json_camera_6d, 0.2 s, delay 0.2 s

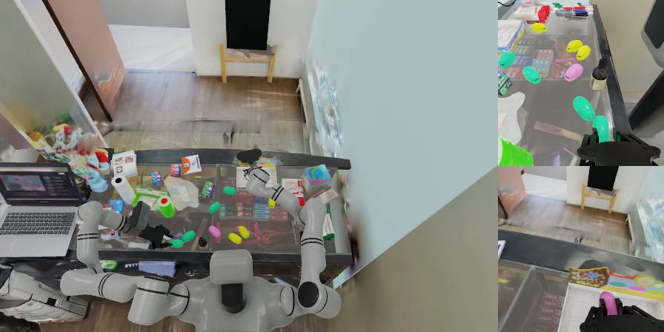R 15 16 1309, -7 -9 99, 98 -20 4, 19. L -321 299 1132, 62 45 64, 0 82 -57, 30. Camera 1156, 3 -57 -82
{"right": {"position": [0.015, 0.016, 1.309], "rotation": [-0.199, -0.974, -0.105, 0.978, -0.205, 0.045], "gripper": 0.019}, "left": {"position": [-0.321, 0.299, 1.132], "rotation": [0.784, -0.352, -0.512, -0.004, 0.821, -0.571], "gripper": 0.030}}

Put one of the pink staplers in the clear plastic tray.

{"right": {"position": [0.017, 0.016, 1.323], "rotation": [-0.087, -0.992, -0.094, 0.996, -0.085, -0.029], "gripper": 0.008}, "left": {"position": [-0.320, 0.299, 1.132], "rotation": [0.784, -0.351, -0.512, -0.005, 0.821, -0.570], "gripper": 0.030}}
